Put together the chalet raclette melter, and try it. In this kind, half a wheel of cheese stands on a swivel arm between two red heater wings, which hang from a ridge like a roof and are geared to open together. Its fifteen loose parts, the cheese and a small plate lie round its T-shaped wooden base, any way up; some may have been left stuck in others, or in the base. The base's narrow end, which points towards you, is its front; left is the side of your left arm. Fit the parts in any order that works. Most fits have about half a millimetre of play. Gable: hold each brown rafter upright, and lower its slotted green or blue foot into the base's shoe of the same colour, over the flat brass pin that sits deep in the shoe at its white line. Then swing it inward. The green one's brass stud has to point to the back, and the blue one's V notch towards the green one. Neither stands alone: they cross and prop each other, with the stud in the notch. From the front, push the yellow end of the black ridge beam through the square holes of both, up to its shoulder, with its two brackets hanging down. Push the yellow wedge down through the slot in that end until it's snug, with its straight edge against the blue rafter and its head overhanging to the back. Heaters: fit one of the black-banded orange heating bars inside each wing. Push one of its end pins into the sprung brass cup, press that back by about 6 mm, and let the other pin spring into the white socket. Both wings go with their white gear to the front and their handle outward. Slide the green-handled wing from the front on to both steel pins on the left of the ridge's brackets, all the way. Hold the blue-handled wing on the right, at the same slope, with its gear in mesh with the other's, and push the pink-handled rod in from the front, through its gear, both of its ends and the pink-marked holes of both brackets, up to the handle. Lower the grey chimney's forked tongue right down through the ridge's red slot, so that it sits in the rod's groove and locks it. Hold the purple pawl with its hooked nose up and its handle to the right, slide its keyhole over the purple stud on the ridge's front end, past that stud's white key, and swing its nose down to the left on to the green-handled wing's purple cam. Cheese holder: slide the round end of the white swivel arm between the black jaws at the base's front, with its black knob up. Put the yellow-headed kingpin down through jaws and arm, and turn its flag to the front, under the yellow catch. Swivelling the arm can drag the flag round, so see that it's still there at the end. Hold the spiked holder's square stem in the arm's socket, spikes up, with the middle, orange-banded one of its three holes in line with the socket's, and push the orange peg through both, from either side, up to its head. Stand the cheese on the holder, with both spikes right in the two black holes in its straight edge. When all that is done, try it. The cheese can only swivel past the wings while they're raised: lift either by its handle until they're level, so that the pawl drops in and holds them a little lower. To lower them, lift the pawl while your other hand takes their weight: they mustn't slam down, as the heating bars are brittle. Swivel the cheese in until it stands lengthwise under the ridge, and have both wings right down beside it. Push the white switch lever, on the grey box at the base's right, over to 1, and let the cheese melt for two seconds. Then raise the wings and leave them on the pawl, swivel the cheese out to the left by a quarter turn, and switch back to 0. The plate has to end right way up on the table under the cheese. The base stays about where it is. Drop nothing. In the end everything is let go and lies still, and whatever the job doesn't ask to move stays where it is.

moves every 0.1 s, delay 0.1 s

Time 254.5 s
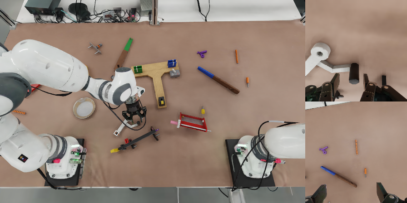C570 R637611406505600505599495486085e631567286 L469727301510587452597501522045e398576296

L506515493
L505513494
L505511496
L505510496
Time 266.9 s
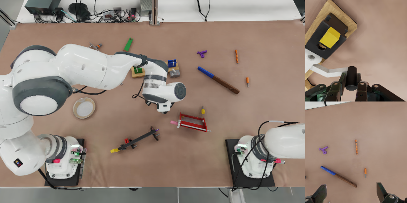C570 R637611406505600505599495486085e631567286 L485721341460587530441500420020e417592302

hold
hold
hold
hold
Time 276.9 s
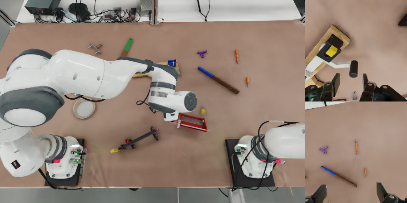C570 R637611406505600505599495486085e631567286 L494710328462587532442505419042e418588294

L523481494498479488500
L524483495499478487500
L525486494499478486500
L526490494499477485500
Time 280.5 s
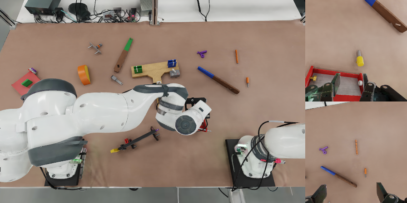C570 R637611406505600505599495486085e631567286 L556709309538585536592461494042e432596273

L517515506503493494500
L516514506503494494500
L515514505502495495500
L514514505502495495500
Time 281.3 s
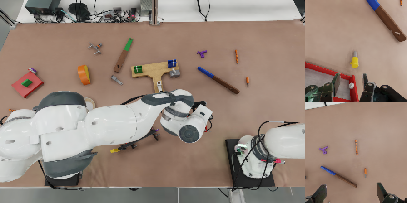C570 R637611406505600505599495486085e631567286 L562712308540582542588454506042e436601267

L506508506
L505508506
L504509506
L504509506
L504509506
L504509506
L504509506
L504509506
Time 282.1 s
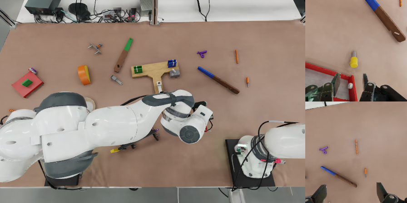C570 R637611406505600505599495486085e631567286 L562712308540581542588453506042e437602267

L504508505
L504506503
L503503502
hold
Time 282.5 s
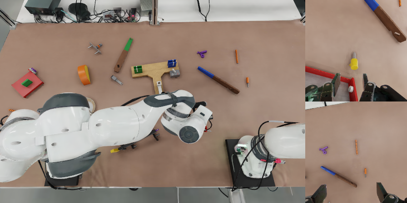C570 R637611406505600505599495486085e631567286 L563715309541580543588453504042e438604267

hold
L499498500
L498499500
L498499500
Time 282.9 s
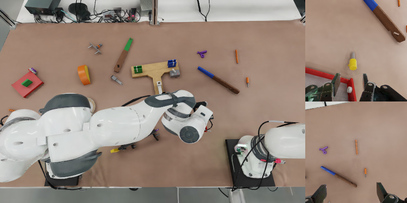C570 R637611406505600505599495486085e631567286 L564715310541580543588453504042e439605267

L498499499
L498499499
L498500499
L498500499
L498500499
L498500499
L503510505498496496500
L507519510498493492500
L507519510498494493500
L510523510499494493500
L512521509499494493500
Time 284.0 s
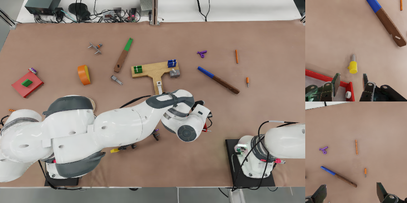C570 R637611406505600505599495486085e631567286 L565718312544579544584447510042e440608266

L513518509499494493500
L512515508500495494500
L510512507500496495500
L509510507500497497500
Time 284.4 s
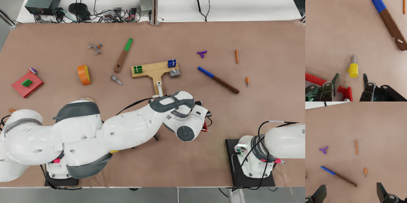C570 R637611406505600505599495486085e631567286 L567724314546576546580442515042e443614265

L507509506500498497500
L506507506
L505507507
L505507507
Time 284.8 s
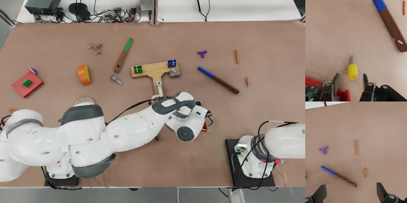C570 R637611406505600505599495486085e631567286 L569726315547575546579440516042e445618264

L505507506
L504506506
L502505506
L501504506498498500500
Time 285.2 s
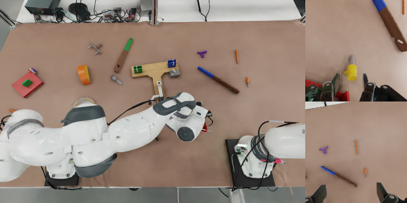C570 R637611406505600505599495486085e631567286 L570728316548574547578440515042e445620264

L500503506498498500500
L500502506498497500500
L500503505498498500500
L499503505498498500500
L499504505498498500500
L499504505498498500500
L499504505498498500500
L499503505498498500500
L499503505498498500500
L499503504498498500500
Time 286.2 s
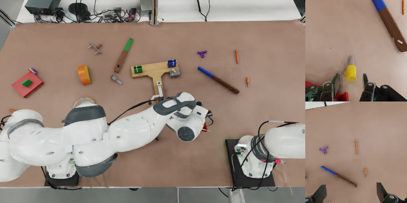C570 R637611406505600505599495486085e631567286 L571728316548574547578440515042e445620265

L500503503
L500503502
L500503502
L500503502
L500503502
L500503502
L500503502
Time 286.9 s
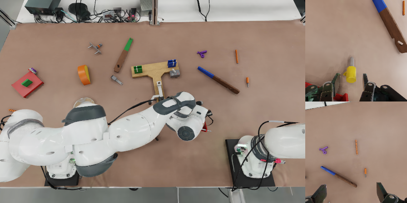C570 R637611406505600505599495486085e631567286 L571728317548574547578439516042e445621265

L500502501
hold
hold
hold
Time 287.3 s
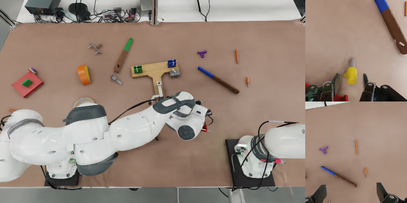C570 R637611406505600505599495486085e631567286 L571729317548575546578439518042e446621265

hold
L498499500500500501460
L498499501500499500460
L498499501500499500460
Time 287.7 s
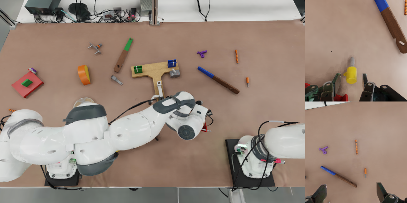C570 R637611406505600505599495486085e631567286 L571729317548575546578440517033e446621266

L498499501500499500475
L498499501500499500481
L498499501500499500481
L498499501500499500481
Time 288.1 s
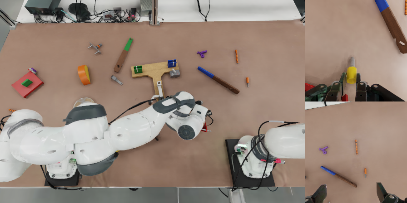C570 R637611406505600505599495486085e631567286 L571729317548575546578440518019e446621266

L498499501
L498499501
L498499501
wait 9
L499485499
L499472499
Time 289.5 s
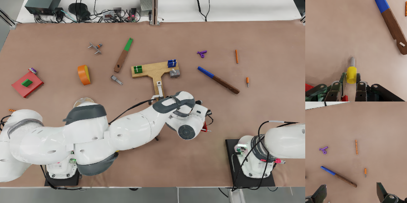C570 R637611406505600505599495486085e631567286 L571729318547575546578440518019e445620266

L495453499499502502490
L490441499498504504490
L477433500493508507490
L467429502489512510490
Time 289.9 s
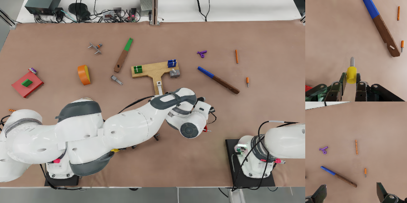C570 R637611406505600505599495486085e631567286 L571717319547575547578440518019e442613268

L457430506485515512490
L451430508484517513490
L449437507483519513490
L449445505483520513490
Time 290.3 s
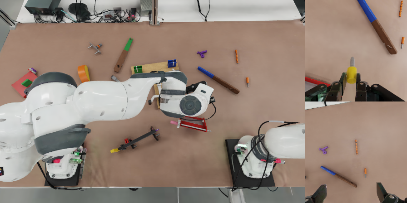C570 R637611406505600505599495486085e631567286 L561696322541586530587453517019e430595280

L451456504483520512490
L454463506484519511490
L456471508484519511490
L458475510484519511490
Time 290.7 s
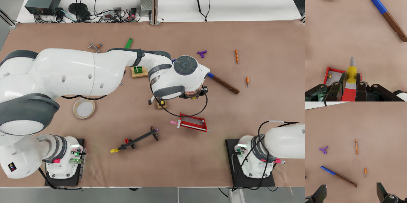C570 R637611406505600505599495486085e631567286 L545684325530595506595470507019e416585290

L461480512484518510490
L465483515483518509490
L467490517483517509490
L469497518483517509490
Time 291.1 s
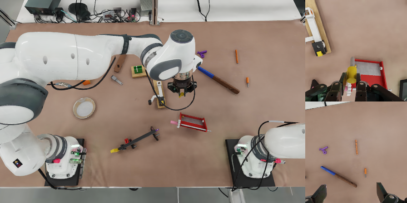C570 R637611406505600505599495486085e631567286 L528680327514598486599485494019e411583295

L474508518483516508490
L478517518482516507490
L490516516485512504490
L493521516486510503490
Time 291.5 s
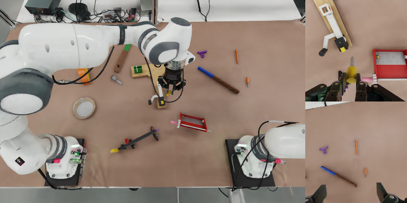C570 R637611406505600505599495486085e631567286 L514682330496595470598498479019e411587301

L492525516487510503490
L490526517488510503490
L493527518490508502490
L497525519493506501490
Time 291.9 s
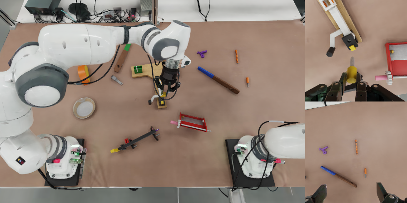C570 R637611406505600505599495486085e631567286 L507690331485590459595502470019e415594308

L499522519495505500490
L500518519497504499490
L502515520499503498490
L503513520500503498490
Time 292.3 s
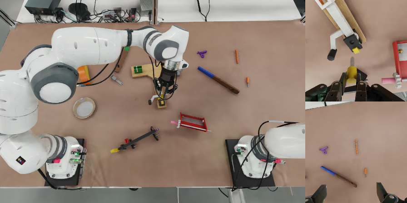C570 R637611406505600505599495486085e631567286 L505697331481586453594502466019e417600311

L504511519501502498490
L504511519502502498490
L505511519502502498490
L505512519502502497490
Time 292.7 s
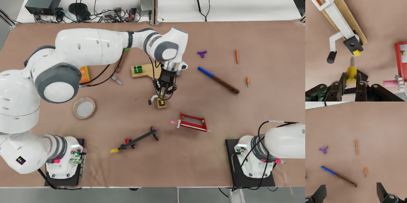C570 R637611406505600505599495486085e631567286 L504700331480585452594502465019e418602312

L506511519502502497490
L506509520503501497490
L507507520503501497490
L507505520503501497490
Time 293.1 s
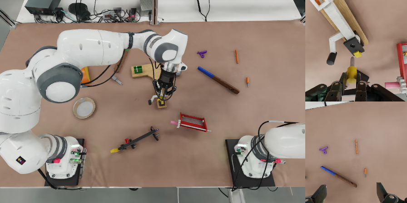C570 R637611406505600505599495486085e631567286 L504702331479585451594502465019e418603313

L508505520503501497490
L508505520503501497490
L507505520503501497490
L507505519503501497490
L507505519503501497490
L507504519503501497490
L507504519503501497490
L507505519503501497490
L507505519503501497490
L507505519503501497490
L507505519503501497490
L507504519503501497490
L507504517503501497490
L506504512502501497490
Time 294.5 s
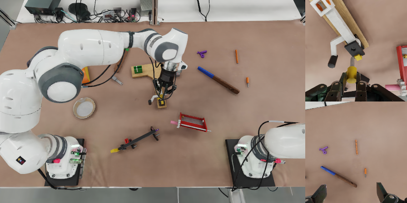C570 R637611406505600505599495486085e631567286 L505702333480586452593502465019e418604313

L504503508
L504502507
L503502506
L503502506
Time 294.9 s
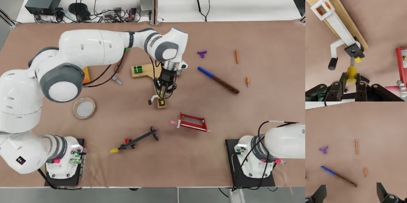C570 R637611406505600505599495486085e631567286 L505702334480586453593502464019e419605314

L503502506
L503502506
L503502506
L503501505
L502501503
L502500502
